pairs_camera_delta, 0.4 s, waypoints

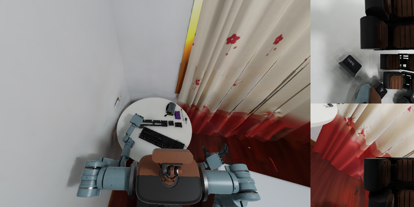R 473 381 1036, 0 -21 98, -100 1 0, 144, tips -79 -43 124, -125 -203 92, -100 -217 87, -14 -82 62, 6 -92 53. L -176 205 1337, -31 50 81, 7 -84 54, 16, tips -71 83 99, -70 111 106, -45 114 102, -12 82 61, 8 92 54. Camera 1176, 1 -64 -77

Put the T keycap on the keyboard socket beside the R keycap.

R: grip=+1 thumb thumb_x=+0 thumb_y=+0 thumb_z=+0 index index_x=+0 index_y=-1 index_z=-1 middle middle_x=+0 middle_y=+0 middle_z=-1 | L: position x=+7 y=-16 z=-25 rotation rx=-0.1 ry=+0.1 rz=+0.1 grip=-2 thumb thumb_x=+0 thumb_y=+0 thumb_z=+1 little little_x=+0 little_y=-1 little_z=-1
